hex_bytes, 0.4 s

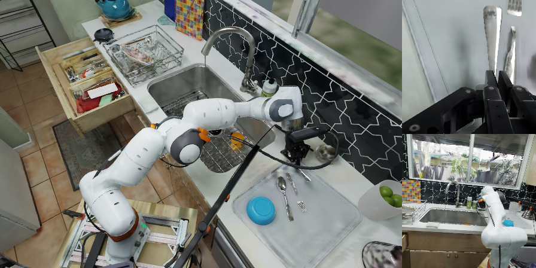R 415 934 500, 20 75 -63, -95 -1 -30, 10. Camera 1238, 0 81 58, 100 0 0

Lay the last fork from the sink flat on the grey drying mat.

87D7B296A8027FA7F9FF7
